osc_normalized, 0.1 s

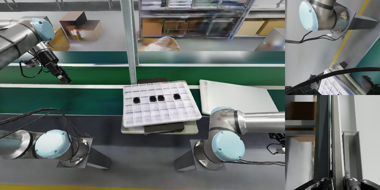R 188 -858 20, 98 22 2, -2 -1 100, 20. L 280 382 307, -46 -53 -71, 65 35 -68, 87. Camera -124 -23 744, 60 2 -80, 2 -100 -1

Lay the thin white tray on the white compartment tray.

[0.000, 0.000, 0.018, 0.000, 0.000, 0.000, 1.00, 0.001, 0.002, -0.003, 0.000, 0.000, 0.000, -0.99]
